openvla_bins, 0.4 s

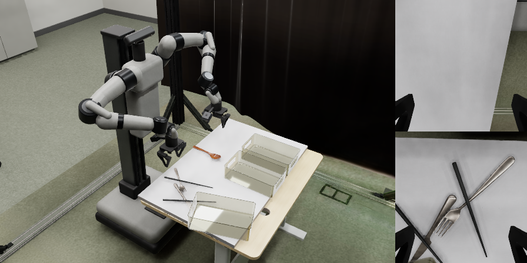R -116 130 1776, 0 83 55, 55 -46 70, 89. L 95 -42 2028, 1 83 56, -84 -30 46, 89. Camera 1239, 0 -83 -56

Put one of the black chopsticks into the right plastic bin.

128 151 108 123 111 105 167 128 128 128 128 128 128 252
